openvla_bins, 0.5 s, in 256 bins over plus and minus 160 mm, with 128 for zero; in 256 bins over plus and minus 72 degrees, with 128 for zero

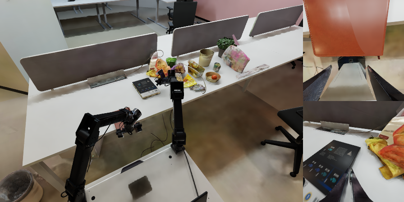R 44 -184 1437, -72 -7 69, 63 -48 61, 0. L -149 224 1058, -10 57 82, 92 -25 29, 88. Camera 906, 0 -73 -68

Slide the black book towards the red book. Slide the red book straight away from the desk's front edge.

128 119 146 128 128 129 0 128 128 128 128 128 128 255
